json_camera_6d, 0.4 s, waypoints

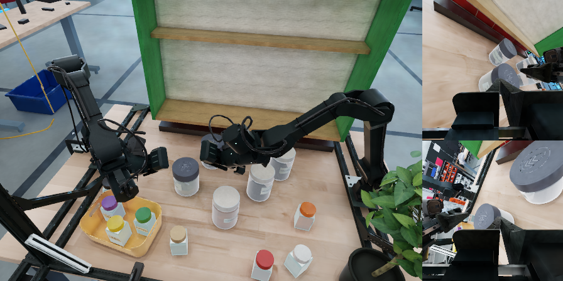R -12 69 824, -73 16 66, 67 32 67, 0. L -150 77 805, 64 5 76, 74 -28 -61, 0. Camera 717, 1 -75 -66
{"right": {"position": [-0.012, 0.069, 0.824], "rotation": [0.104, -0.931, 0.349, 0.671, 0.324, 0.667], "gripper": 0.000}, "left": {"position": [-0.150, 0.077, 0.805], "rotation": [-0.183, -0.958, 0.220, 0.745, -0.281, -0.605], "gripper": 0.000}}

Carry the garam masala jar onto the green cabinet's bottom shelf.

{"right": {"position": [-0.014, 0.074, 0.828], "rotation": [0.102, -0.931, 0.350, 0.673, 0.324, 0.665], "gripper": 0.000}, "left": {"position": [-0.150, 0.084, 0.811], "rotation": [-0.170, -0.964, 0.206, 0.753, -0.262, -0.604], "gripper": 0.000}}
